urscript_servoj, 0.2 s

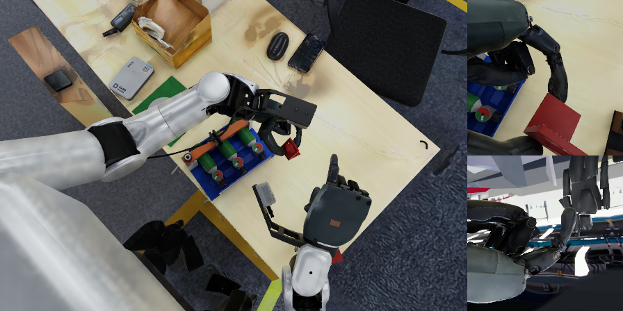R joints -14 -7 42 -106 82 -6 17, 408 -78 303, 82 25 -51, 47 23 85, 61, tips 23 85 132, 2 169 142, -23 94 76, -48 99 82, -69 120 74. L joints -38 -1 -18 -65 6 -44 36, 433 17 228, -45 -77 -46, -87 27 41, 35, tips 20 -63 79, 10 -141 140, -18 -102 65, -33 -120 76, -54 -128 64. Camera 180 -41 901, 23 20 -95, 66 -75 0
servoj([-0.2404, -0.1173, 0.7354, -1.8465, 1.4315, -0.1061, 0.2970]) # right
rq_move(95) # right
set_thumb([0.023, 0.085, 0.132]) # right
set_index([0.002, 0.169, 0.142]) # right
set_middle([-0.023, 0.094, 0.076]) # right
set_ring([-0.048, 0.099, 0.082]) # right
set_little([-0.069, 0.120, 0.074]) # right
servoj([-0.6575, -0.0144, -0.3137, -1.1330, 0.1110, -0.7597, 0.6239]) # left
rq_move(180) # left
set_thumb([0.020, -0.063, 0.079]) # left
set_index([0.010, -0.141, 0.140]) # left
set_middle([-0.018, -0.102, 0.065]) # left
set_ring([-0.033, -0.120, 0.076]) # left
set_little([-0.054, -0.128, 0.064]) # left

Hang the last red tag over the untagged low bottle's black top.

servoj([-0.2615, -0.1364, 0.7694, -1.8437, 1.4167, -0.1127, 0.3352]) # right
rq_move(80) # right
servoj([-0.7161, -0.1144, -0.3575, -1.0117, 0.3228, -0.5339, 0.6898]) # left
rq_move(255) # left
set_index([0.010, -0.141, 0.139]) # left
